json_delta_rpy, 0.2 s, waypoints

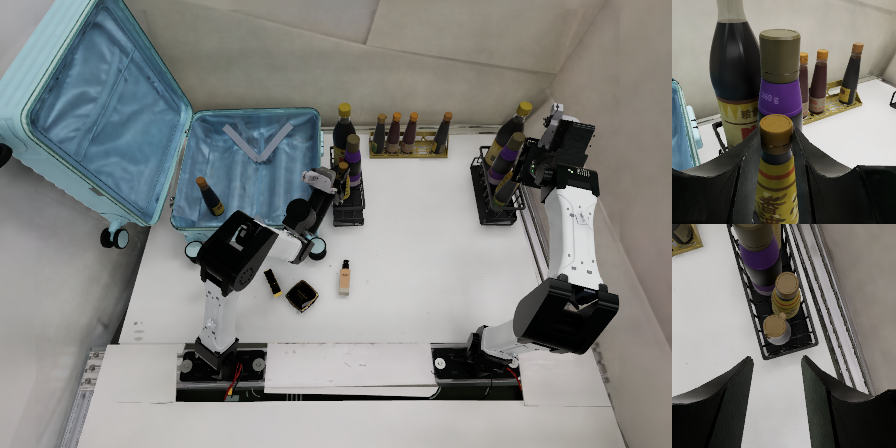R 390 -429 251, 74 -23 -63, -30 -95 -1, 41. L 460 14 182, 84 -46 28, -48 -88 -1, 25. Camera -151 26 953, 50 0 -87, -1 -100 -1

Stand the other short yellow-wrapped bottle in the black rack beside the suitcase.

{"right": {"position": {"x": -19.9, "y": 79.3, "z": -11.4}, "rotation": {"roll": 1.2, "pitch": -2.7, "yaw": 9.6}}, "left": {"position": {"x": 3.4, "y": -3.9, "z": 0.2}, "rotation": {"roll": 0.3, "pitch": 0.2, "yaw": -1.5}, "grip": 0.44}}
